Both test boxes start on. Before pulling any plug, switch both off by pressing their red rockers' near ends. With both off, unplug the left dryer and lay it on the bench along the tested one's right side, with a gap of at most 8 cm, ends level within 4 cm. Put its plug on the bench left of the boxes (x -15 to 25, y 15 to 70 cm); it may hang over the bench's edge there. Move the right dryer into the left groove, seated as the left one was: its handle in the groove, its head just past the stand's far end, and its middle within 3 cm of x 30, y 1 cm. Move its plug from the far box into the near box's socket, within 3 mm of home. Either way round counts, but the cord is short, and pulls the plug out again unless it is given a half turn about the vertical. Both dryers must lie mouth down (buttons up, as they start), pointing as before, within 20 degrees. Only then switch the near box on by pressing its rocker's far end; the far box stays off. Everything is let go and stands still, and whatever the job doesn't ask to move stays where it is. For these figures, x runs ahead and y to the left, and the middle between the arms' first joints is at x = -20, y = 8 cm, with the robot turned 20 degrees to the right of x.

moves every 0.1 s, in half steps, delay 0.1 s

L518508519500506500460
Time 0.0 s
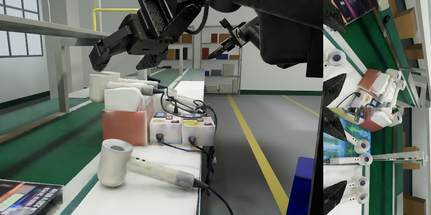C512 R554519604419558507510502600095e632511527 L473519400449558563578500563095e590488363

L534516537500512500460
L562530567500522498460
L580538586500530498460e539460491
L592544595500532498460e537450484
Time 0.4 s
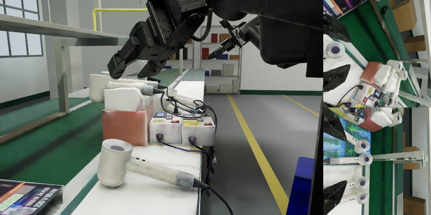C512 R554519604419558507510502600095e632511527 L481522410455557569585502553054e594486364

L598548596499532496460
L597546598501532496464
L595542600503532497478
L595542600501528496492e491464469
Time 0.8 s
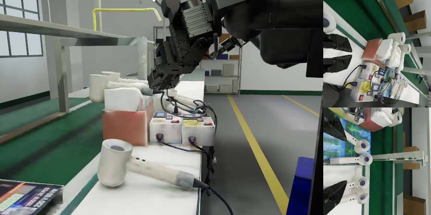C512 R554519604419558507510502600095e632511527 L499531429473558577595502532004e599479361

L594540602500528498500e479466462
L603542600501530496500
L599540601503526497500
L596538602503524497500
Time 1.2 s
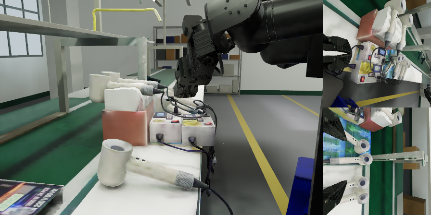C512 R554519604419558507510502600095e632511527 L517540449488558580599501514000e596475357

L594536604502524499500
L589534598502522499500
L585532595503522497500
L565524572502516499500
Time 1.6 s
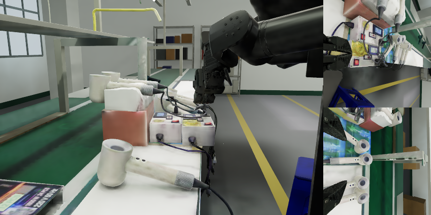C512 R554519604419558507510502600095e632511527 L535548469502558581600501498000e591480357

L543514552502512499500
L523508524
L506502508
hold
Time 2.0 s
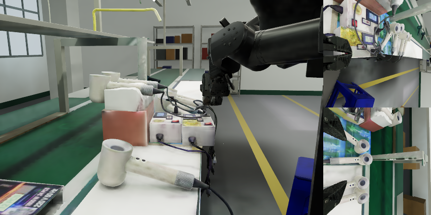C512 R554519604419558507510502600095e632511527 L543551477508557582600500491000e588486360

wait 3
L503518513
L506534526500498500500
L508552541
L512564552502498500500
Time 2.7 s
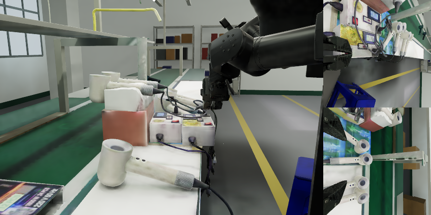C512 R554519604419558507510502600095e632511527 L544556480507558581600500491000e587489362

L508554543
L505536530
L500516516
L500504506
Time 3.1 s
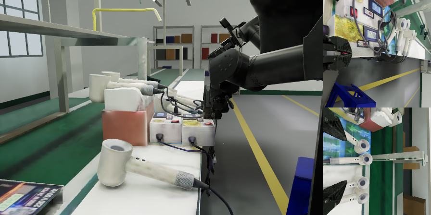C512 R554519604419558507510502600095e632511527 L545566487507557582600500492000e586495368

L500500502
L498500501
L498504501
L500506502
L500506502
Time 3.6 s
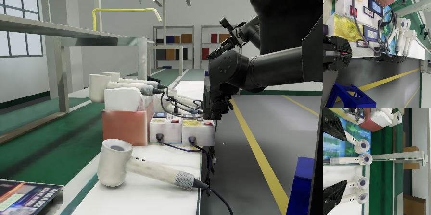C512 R554519604419558507510502600095e632511527 L545567488507557582600500492000e586496368

L500506502
L500508502
L500506502
L500508500
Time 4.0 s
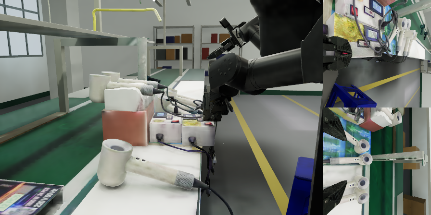C512 R554519604419558507510502600095e632511527 L545568488507557582600501491000e585496369

L500510500
L500508500
L500512498
L501516496
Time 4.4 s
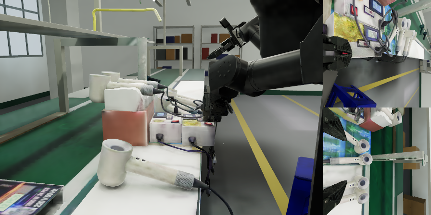C512 R554519604419558507510502600095e632511527 L545568489507556582600501491000e585497369

L500500500500500500500
L500500500
hold
hold
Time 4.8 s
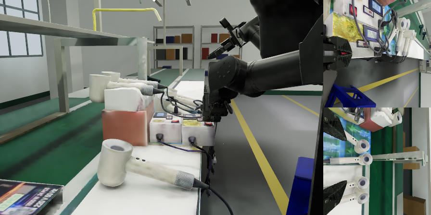C512 R554519604419558507510502600095e632511527 L545568489506556583600501491000e585497369

L500490492
L499478487
L499484489
L500496494
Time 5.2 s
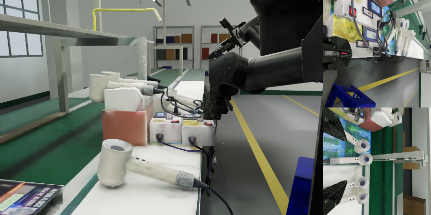C512 R554519604419558507510502600095e632511527 L545566488506556582600501491000e585496368

hold
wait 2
L478498490
L455494481
L411492478498498501500
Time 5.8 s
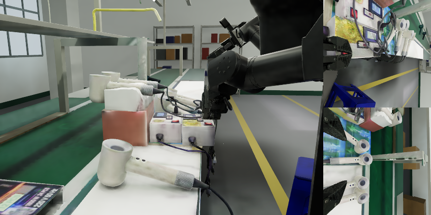C512 R554519604419558507510502600095e632511527 L543565486507556582600500491000e584496368

L384494479
L372498509
L376506535
L424504564
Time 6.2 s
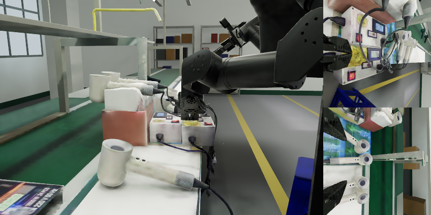C512 R554519604419558507510502600095e632511527 L522566485507558581600499492000e574501371

L470504577
L501512556
L500518527
L500514510
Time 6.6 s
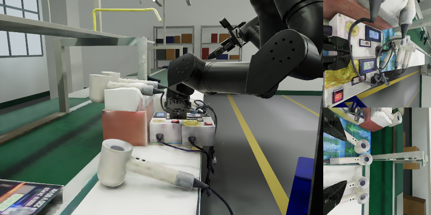C512 R554519604419558507510502600095e632511527 L515568495506557582600501492000e567508380

L501506504
L498490483
L499476465
L496476451
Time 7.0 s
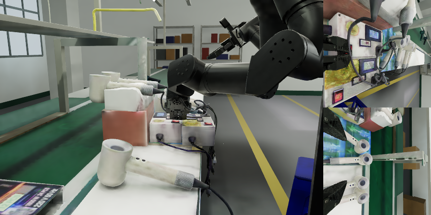C512 R554519604419558507510502600095e632511527 L515567494507557582600501492000e567508379

L497486448
L496496466
L499500487
hold
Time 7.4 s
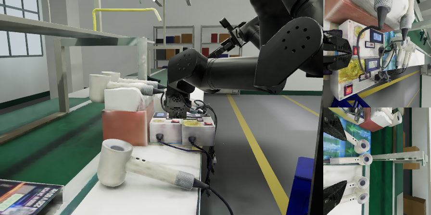C512 R554519604419558507510502600095e632511527 L515564486506557582600501492000e569504374

hold
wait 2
R499506473503490495460 L496476493500498498540
R498514448505478489460 L491454485500498498540
R500526409510462478465e577474505 L482420475502498500540
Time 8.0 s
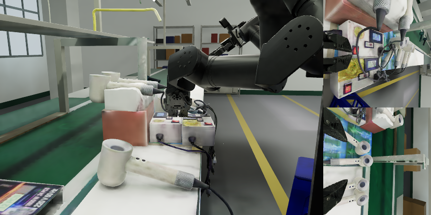C512 R554519600420560504505500600083e634510527 L514561485506557582600499493017e569504372

R500532385513454472480e598460512 L480396466504498501540
R504540369515446467495 L466384465503496503540
R503542365515444467500 L457386465501496502540
R501542364514444468500 L426400482503496503532
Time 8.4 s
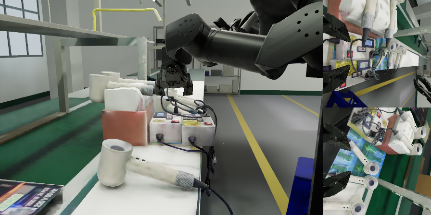C512 R553525577435574486471493596055e648503530 L510541479506555583600498494069e568501369

R499544364514446468500e544444573 L398416497505494503519
R496554369514446470500e521442596 L375446514505494505509
R495562373514446470500 L366470526503496505500
R487572394513456474500 L368484535504496501500
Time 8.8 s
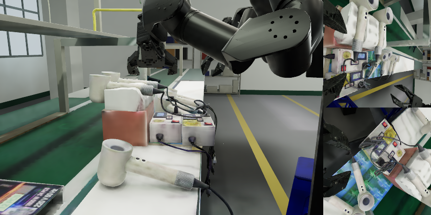C512 R552536550460588474437495577055e654494543 L490527479503553585600499497095e554504373

R478578408511462482500 L369486539
R481562437507474487500 L371490540504498501500
R483542459504482491500e452506525 L369488539
R488520483503492497500e472498520 L377490537502498500500
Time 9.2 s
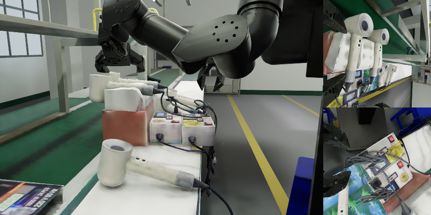C512 R549550533478594472420500561055e644494554 L464526486501551586600499499095e533505384

R494504500 L382488535503496503500
L413490526
L441494520
L472496514
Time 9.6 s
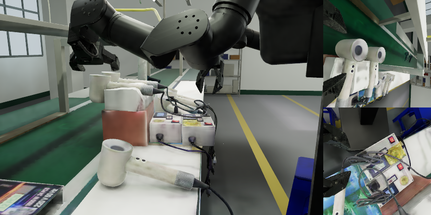C512 R548551532480594473419500559055e641493556 L444524491499550587600500501095e518501393

L492498508
L501500504
hold
hold
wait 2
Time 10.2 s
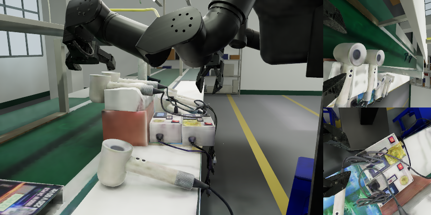C512 R548551532480594473419500559055e641493556 L441524492499550587600500501095e516500395

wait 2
R496524493 L502512523
R491548485 L505524545
R493558478 L507532564
R491556479 L502536568
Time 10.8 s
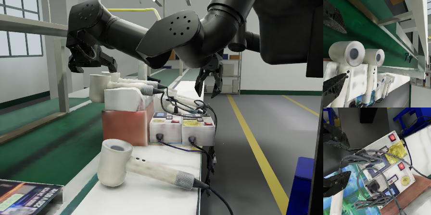C512 R547557531479594473419499559055e641495554 L442527498499550587600501501095e516501399

R492548482 L502530558
R493540486 L501524546
R496522491 L499512522
R499508496 L500504508
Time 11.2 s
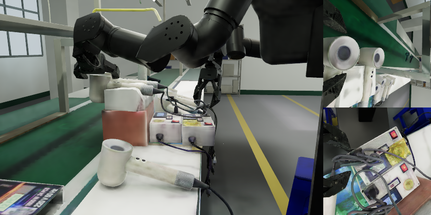C512 R545566528480594473419500559055e639498551 L442533508500550587600500500095e515502406

hold
hold
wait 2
R500500498500500500460 L498498500500500500460
R500500500500500500460 L500498500500500500460
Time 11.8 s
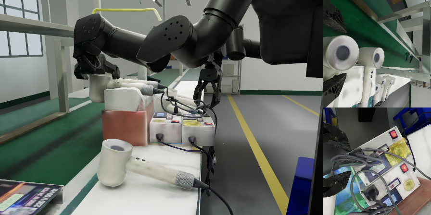C512 R545566528480594473419500559051e639498550 L442533509499550587600500501093e515501407

R500500500500500500460 L500500500500500500460
R500500498500500500471 L500500498500500498460
R500500498500500500471 L500500498500500500460
R500498500500500500471 L500500500500500500460
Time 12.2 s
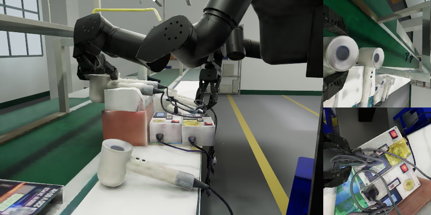C512 R545566528480594473419500559031e639498550 L442533509499550587600500500079e515501407

R500492500 L498476500
R500486500 L496454499
R500476500 L493436502
R500466498 L493432504
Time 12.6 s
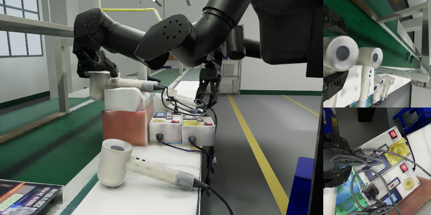C512 R545565528480594473420500559031e639498550 L442530509500551586600499501079e514501407

R500464500 L493454502
R500464502 L494476500
R497478503 L496490499
R498492501 L498490500
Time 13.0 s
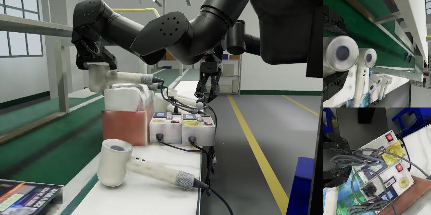C512 R545558528480594473419500559031e638497552 L442524509500551586600500501079e512500407

L498490500
L498490500
L498494500
L498494500
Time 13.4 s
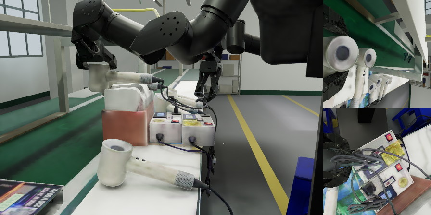C512 R545558528479594473419500559031e638497553 L442523509500550586600500501079e512499407

L498496500
hold
hold
hold
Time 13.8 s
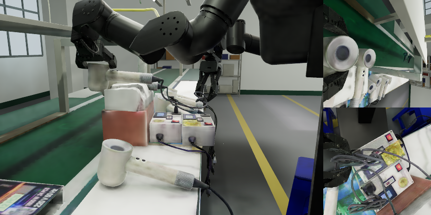C512 R545558528480594473419500559031e638498552 L441523509500550587600500500079e512499406

R492498475493498502490 L499500477
R482496450488496505490 L499500454
R467494409483494510490 L498504417
R458492380478490513490 L500506393
R451490366473488516490 L501512379
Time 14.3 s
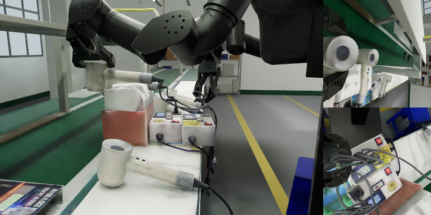C512 R541557515476590464417501556031e636501548 L441521498500549587600500500079e514500399

R449492366471490516490 L506514378
R446500369474490514490 L531532382500500502490
R444508371476490513490 L549546385499502506490
R438516384479492511490 L578566396499504506490
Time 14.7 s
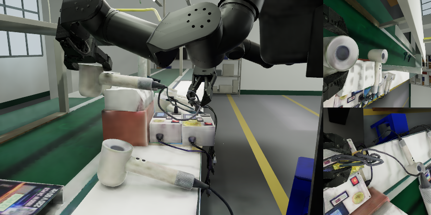C512 R530556489471579447413501549031e630508536 L444523474499549587600504499079e524500384

R438520394481494510490 L591572407500504506490
R438522402484494508490 L600578412500504506490
R438522400484494508490 L600580414500504506490
R439526406484494508490 L597580417500504506490
